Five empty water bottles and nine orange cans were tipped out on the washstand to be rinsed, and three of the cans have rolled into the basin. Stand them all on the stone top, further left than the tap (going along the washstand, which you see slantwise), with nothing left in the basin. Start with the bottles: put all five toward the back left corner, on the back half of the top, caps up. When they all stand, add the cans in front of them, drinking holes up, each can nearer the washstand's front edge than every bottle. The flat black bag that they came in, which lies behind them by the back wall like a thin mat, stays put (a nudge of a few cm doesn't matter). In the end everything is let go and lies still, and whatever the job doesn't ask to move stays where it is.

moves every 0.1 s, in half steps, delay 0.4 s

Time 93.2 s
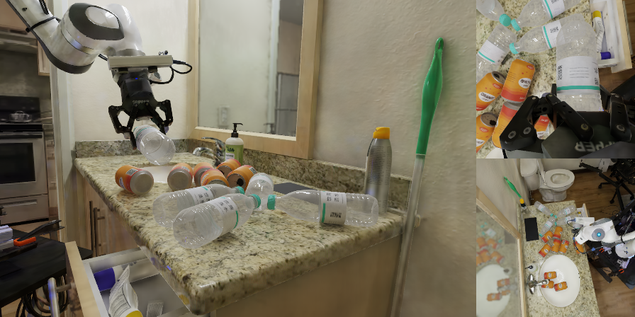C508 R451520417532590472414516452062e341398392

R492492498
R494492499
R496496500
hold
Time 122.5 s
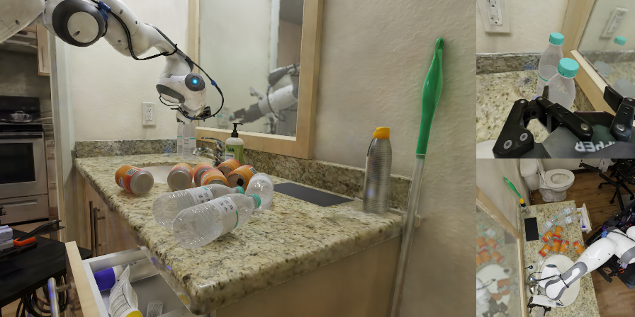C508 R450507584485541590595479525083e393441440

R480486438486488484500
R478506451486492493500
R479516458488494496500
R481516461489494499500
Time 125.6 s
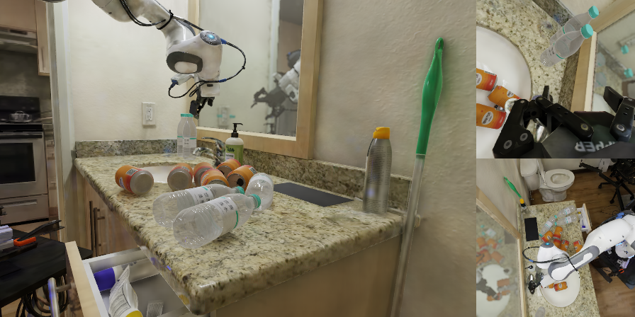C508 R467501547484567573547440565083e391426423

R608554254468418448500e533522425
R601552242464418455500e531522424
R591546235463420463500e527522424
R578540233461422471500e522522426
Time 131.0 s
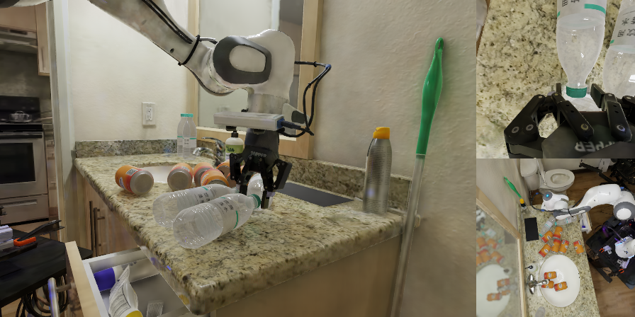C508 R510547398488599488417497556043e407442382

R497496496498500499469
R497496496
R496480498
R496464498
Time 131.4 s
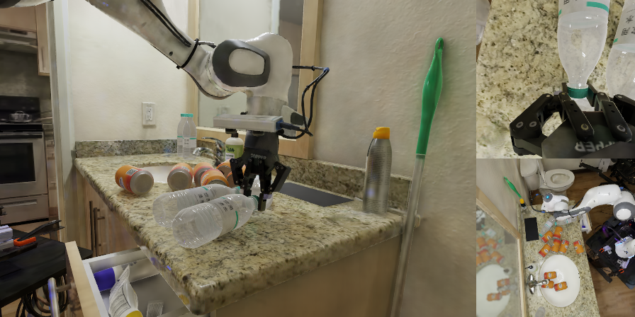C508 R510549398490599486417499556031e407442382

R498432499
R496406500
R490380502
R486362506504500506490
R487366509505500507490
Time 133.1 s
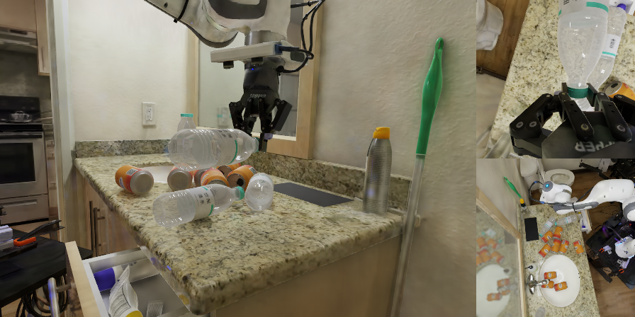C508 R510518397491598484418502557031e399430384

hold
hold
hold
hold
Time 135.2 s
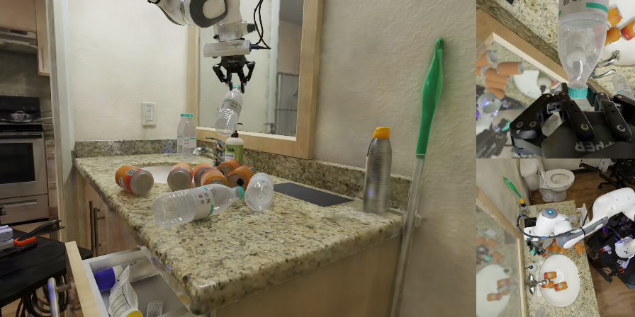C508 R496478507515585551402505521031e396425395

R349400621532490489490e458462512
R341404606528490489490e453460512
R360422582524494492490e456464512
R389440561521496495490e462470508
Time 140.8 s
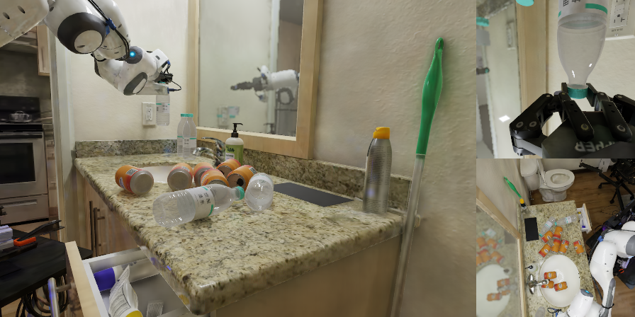C508 R412465603505517598400500505031e395442438

R513574558506502496490
R516580562506502496490
R518574558504502496490
R518582558504504496490
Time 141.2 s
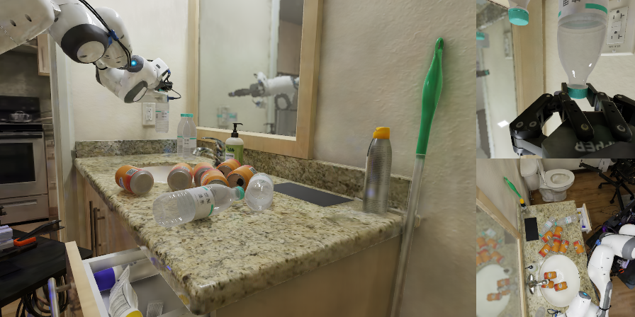C508 R411475607504519598400499505031e395447443

R519586561504504496490
R517570551503504495490
R519564543503504495490
R519560534503502495490
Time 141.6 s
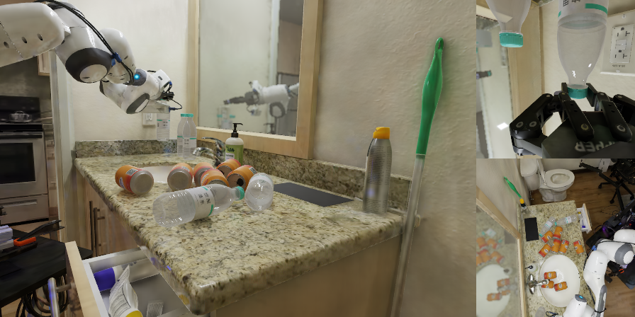C508 R411485613504518598400498504031e395458449

R519550525
R519548516
R517540511
R514534507
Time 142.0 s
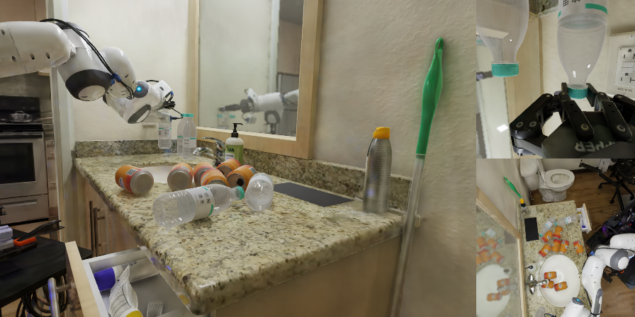C508 R411494619504518598400499504031e392468455

R510524507
R508518506
R508514506
R508512506
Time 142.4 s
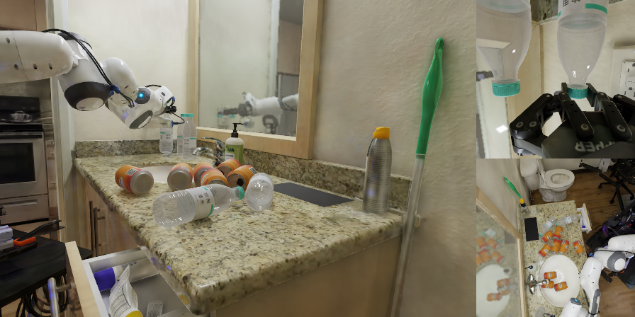C508 R412500621504517598400499504031e391474457

R508512506
R508514506
R507514504501502498515
R505510503501502498515
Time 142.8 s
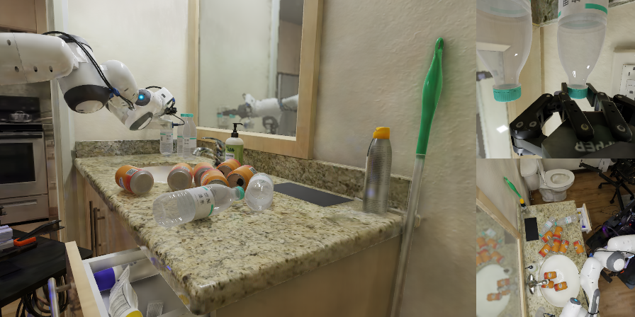C508 R412501621504517598400499504031e391475457

R504504502500502500515
R502498501502502501509
R499484484
R497474465
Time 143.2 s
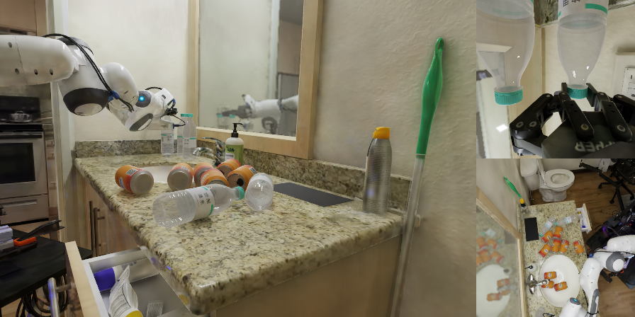C508 R413502622505517598400500505034e391477457

R497448440491500500538
R492426418479498501538
R492404409462496499535
R496396402449496499526
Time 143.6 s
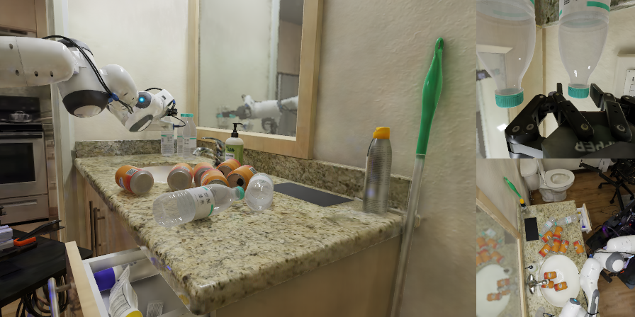C508 R413502622506516599400501506046e391476457

R500404397437496500517
R508412390430500501508
R516418385428504500500
R520422385430506501500
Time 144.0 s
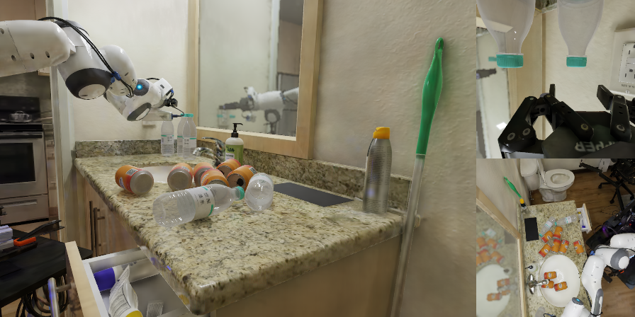C508 R412492619505517598400501505066e392466454

R521426392436510499500
R520428403440510499500
R520456429457512501500
R519484454474512503500
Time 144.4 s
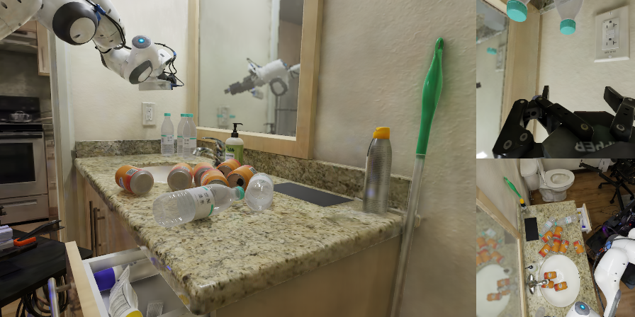C508 R409472612499542591400503497083e385436446

R520512470485510504500
R522530478489510504500
R523530480492510503500
R521526481494510504500
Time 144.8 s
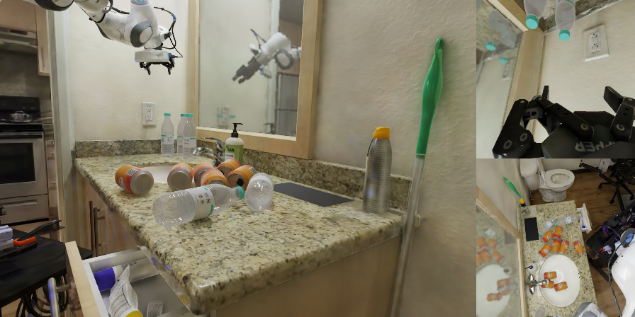C508 R409457600500566575400505495083e374422440

R514520485494508504500
R506514487496504503500
R501508489
R497502492
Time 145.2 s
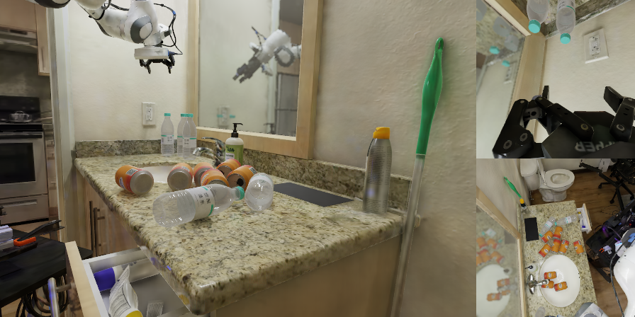C508 R410457598501569573400504497083e373421440

R496500494
R499496493
R501496494
R501496494
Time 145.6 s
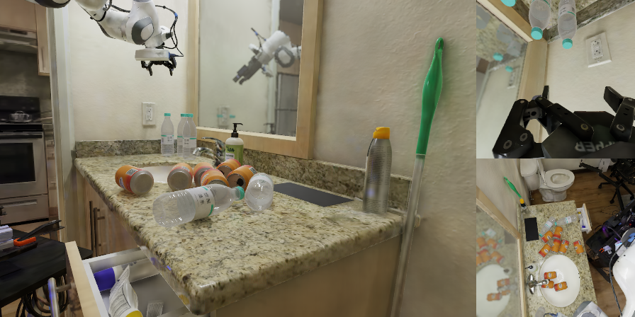C508 R412460597501570571400503499083e373421440

R502496496
hold
hold
hold
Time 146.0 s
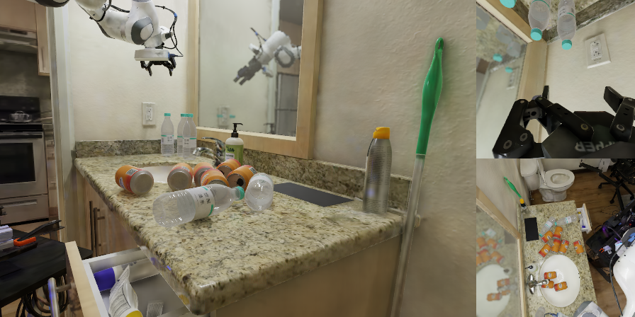C508 R412460597502570571400503499083e373420439

R496500503
hold
R498498504
hold
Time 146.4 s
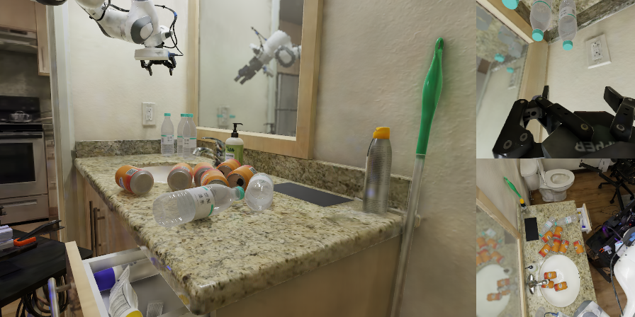C508 R412459596502570571400503500083e373420439

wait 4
R518514491496502498500e504502500
R566546457486508497500e516504490
R636596403468516497500e531506478
R714652328447528498500e551508461
R677624354456524498500e543508468
R707650297446530500500e551512456
R630604357462522501500e533508474
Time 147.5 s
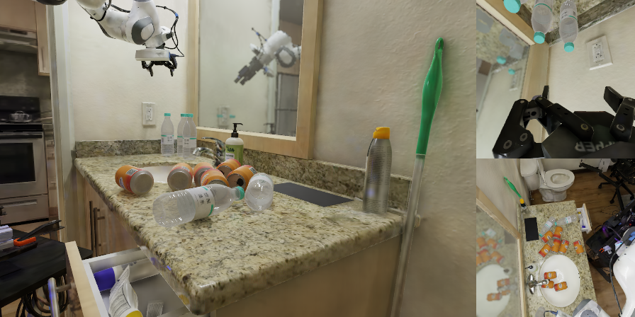C508 R413460595502571571400503500083e373420438

R671640272445532503500e542510456
R619600329456524503500e530508471
R663636226438536507500e543512450
R613596297454528506500e531510464
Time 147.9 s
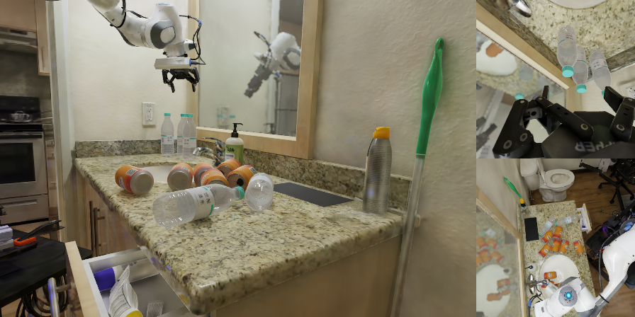C508 R446482568510586550401504514083e381421431

R637624193439540510500e542512443
R590586277456530507500e530510459
R599606174439542514500e535512439
R562572265454532511500e525512459
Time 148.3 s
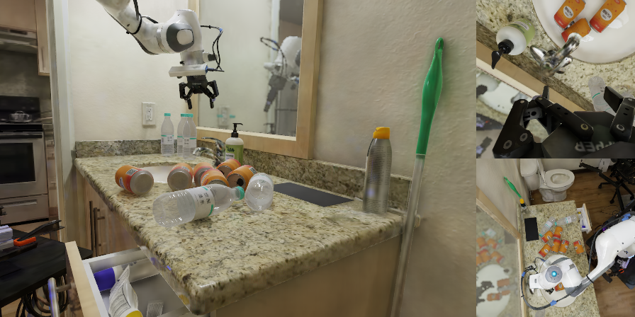C508 R468500535513596526404506527083e386422424

R558582175440542517500e530514441
R534554273456530512500e522512460
R522558198445540517500e524514443
R509536290459528511500e517512462
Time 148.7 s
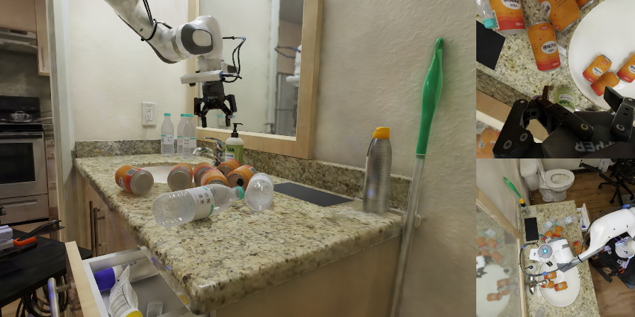C508 R483514499510600502409508540083e391422416

R494536235450536515500e517512448
R476530219449538517500e517512444
R479520288460528513500e512510459
R475514313465526512500e513512462
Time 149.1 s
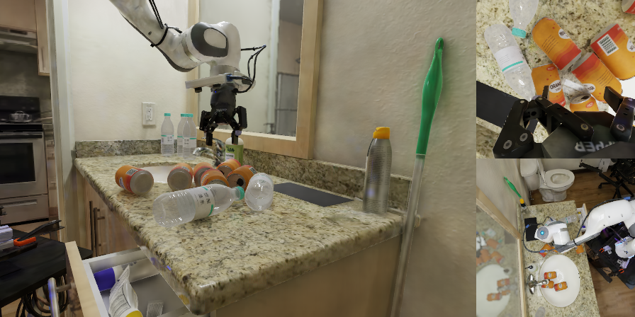C508 R490525450497597474418512556083e394424406

R480504371471518508500e509512478
R487498424478510504500e508510493
R499496466484504501500
R505496489487502500500
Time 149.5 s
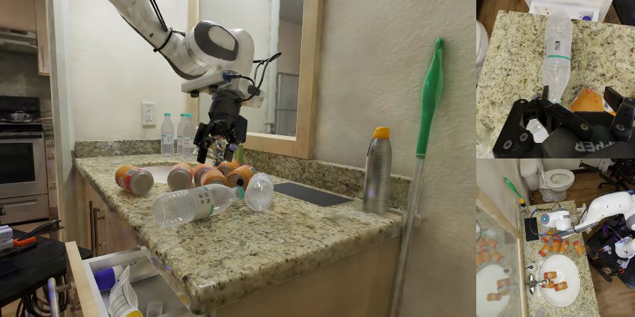C508 R486530411482589457427517566083e396424398

R507494495489500499500
R509494496489500499500
R511496496490500497500
R512496499492500498500
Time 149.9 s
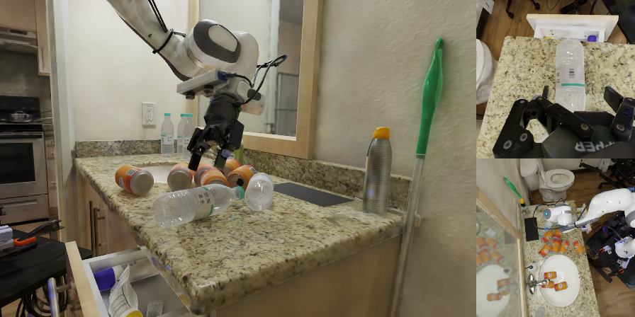C508 R483531399476585453431518570083e396424394

R511498501
R510500498
R510502498
R506502496
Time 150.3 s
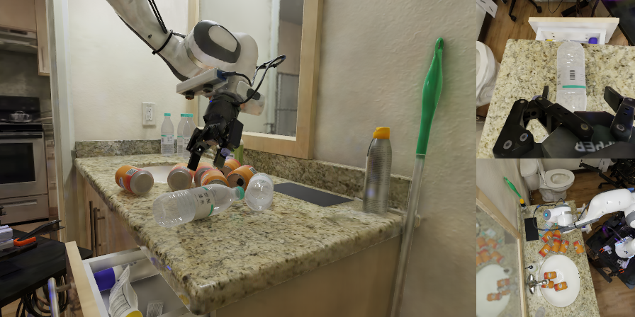C508 R483530398476584451431521569083e396425395

R504502497
R502500501
hold
hold
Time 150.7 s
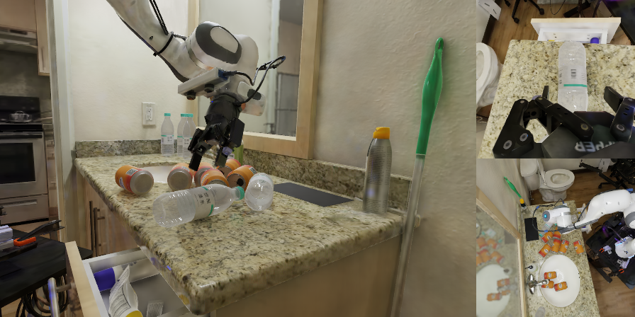C508 R484530398476583449431523569083e397425396

hold
hold
hold
hold
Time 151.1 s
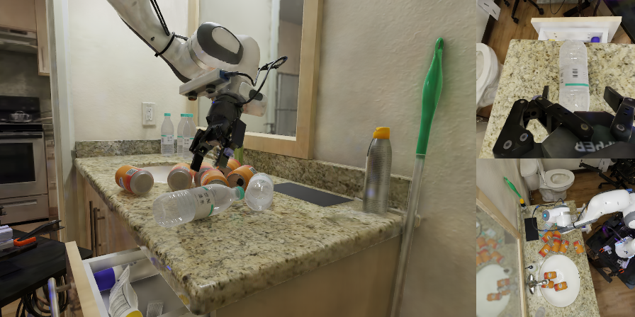C508 R485531398476583449431522569083e398426396

R497526496
R496552494
R496578487
R499596479
R499590479
R498574481
R499550488
R499532493501500494500
R500518496501500494500
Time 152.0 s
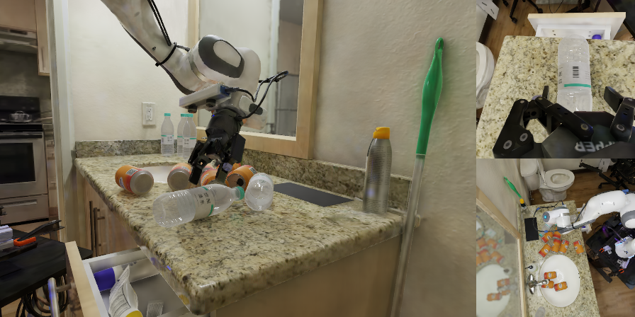C508 R484539396474582449430521569083e400429395

R499512497501500494500
R500508500501500494500
R500508500503500495500
R498510499503500495460
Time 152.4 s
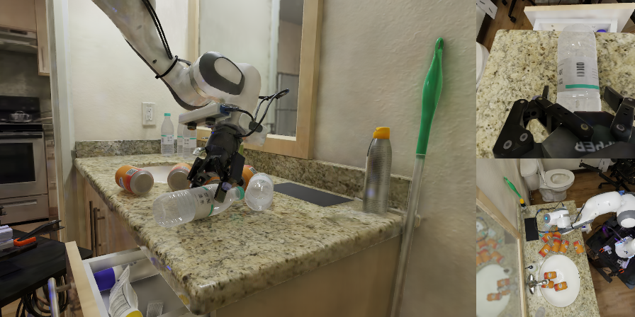C508 R484547394474582449430521569083e403433394

R498510499503500495460
R496508498502500496460
R496504496500500496460
R496502496501500498460
